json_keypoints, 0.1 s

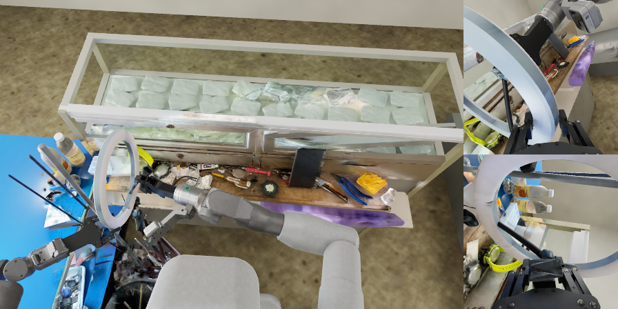R 400 252 201, 36 87 -34, 7 34 94, 34. L 287 325 160, 54 -84 -4, -80 -50 -32, 36. Camera 16 -32 1115, 47 3 -88, 6 -100 0
{"right": {"points": [357.2, 147.7, 242.3, 398.0, 243.0, 175.9, 401.9, 261.3, 227.0]}, "left": {"points": [222.3, 426.2, 164.6, 265.1, 311.4, 151.3, 309.7, 339.6, 169.2]}}

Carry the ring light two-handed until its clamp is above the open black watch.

{"right": {"points": [357.0, 122.6, 244.6, 399.2, 224.2, 195.5, 400.5, 230.7, 214.3]}, "left": {"points": [220.4, 399.0, 167.6, 277.8, 293.3, 161.4, 293.7, 303.5, 167.9]}}
